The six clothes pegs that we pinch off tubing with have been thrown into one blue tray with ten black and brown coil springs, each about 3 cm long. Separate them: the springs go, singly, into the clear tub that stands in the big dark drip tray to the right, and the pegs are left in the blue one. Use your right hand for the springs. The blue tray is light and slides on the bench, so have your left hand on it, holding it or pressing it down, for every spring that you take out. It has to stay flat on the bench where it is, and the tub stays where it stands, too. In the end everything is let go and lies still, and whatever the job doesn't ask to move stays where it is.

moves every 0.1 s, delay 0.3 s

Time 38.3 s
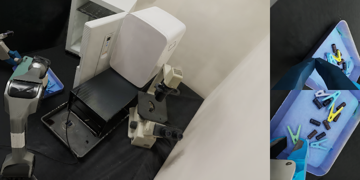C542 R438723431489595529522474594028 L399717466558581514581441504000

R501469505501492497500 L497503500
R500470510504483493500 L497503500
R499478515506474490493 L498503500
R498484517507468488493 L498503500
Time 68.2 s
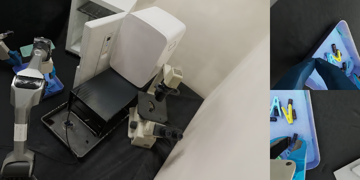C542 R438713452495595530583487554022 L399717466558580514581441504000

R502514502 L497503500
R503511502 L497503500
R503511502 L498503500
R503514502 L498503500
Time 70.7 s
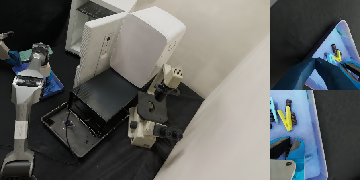C542 R435725453495596529584488553011 L399717466558580514581441504000

R503475499500498499490 L498503500
R505464490500497498490 L498503500
R508456482500497499490 L497503500
R513455469 L497503500
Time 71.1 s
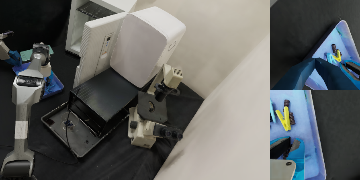C542 R437724453495596529584488553011 L399717466558580514581441504000

R518458458 L497503500
R513473468 L498503500
R505486483 L498503500
R499493494 L498503500
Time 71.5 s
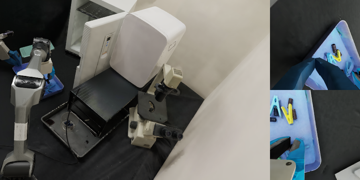C542 R441711445496596529583487555011 L399717466558580514581441504000

R497495497 L497503500
R497494499 L497503500
R497493499 L498503500
R497494499 L498503500
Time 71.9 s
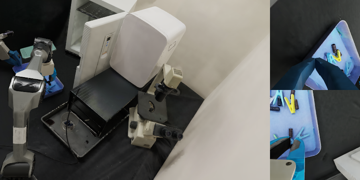C542 R443709441496596528583487555011 L399717466558580514581441504000

R498495499 L497503500
R499498499 L497503500
L498503500
L498503500
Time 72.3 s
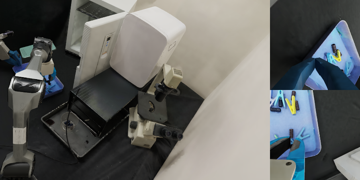C542 R442707441496595529583487555011 L399717466558580514581441504000

L498503500
L497503500
L497503500
L498503500
R511495479500509501490 L498503500
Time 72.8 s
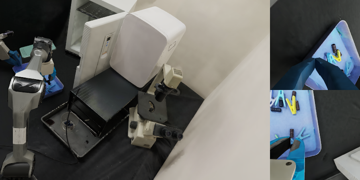C542 R442707441496596529582487555011 L399717466558580514581441504000

R523491458500519503490 L498503500
R532487445500527504490 L497503500
R539485445500530504490 L497503500
R542486446501530504490 L497503500
R543488445501529504490 L498503500
R546492445500529503490 L498503500
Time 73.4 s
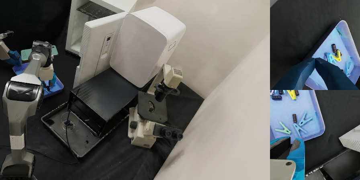C542 R449703424498596528593492535011 L399717466558580514581441504000

R549494447499530504490 L498503500
R554500450498532504490 L497503500
R558504451498533504490 L497503500
R557512456497531505490 L498503500
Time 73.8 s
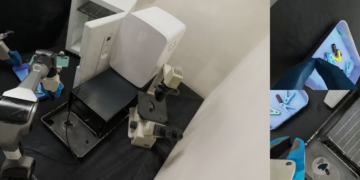C542 R463698406503596528600496503011 L399717466558580514581441504000

R555518460496529505490 L498503500
R535530473492519505490 L498503500
R516539485489510506490 L497503500
R504540494491504505490 L497503500
